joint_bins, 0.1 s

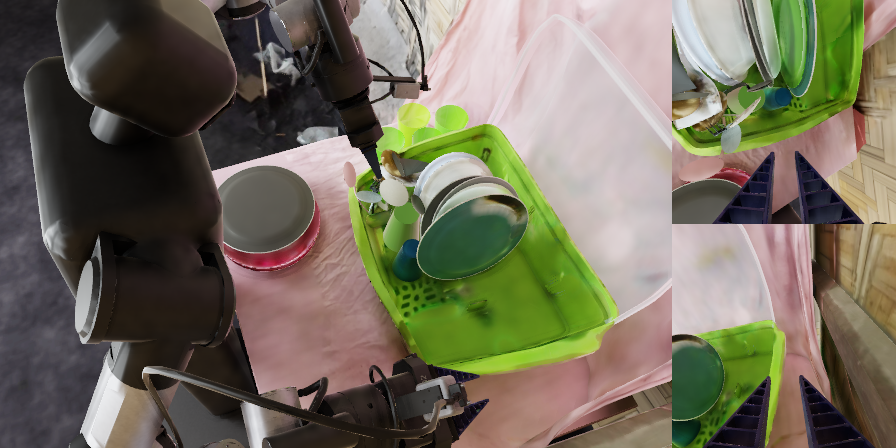R joints 26 -22 -51 -148 -67 57 -89, 327 -415 298, 96 -4 -29, -9 -99 -15, 31. L joints -79 54 -46 -117 85 76 19, 359 -22 280, 23 -50 -84, -23 -86 45, 22. Camera 88 -497 1026, 19 47 -86, 93 -38 0

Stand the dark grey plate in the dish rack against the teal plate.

128 128 128 128 128 128 128 75 150 136 140 133 150 133 154 61
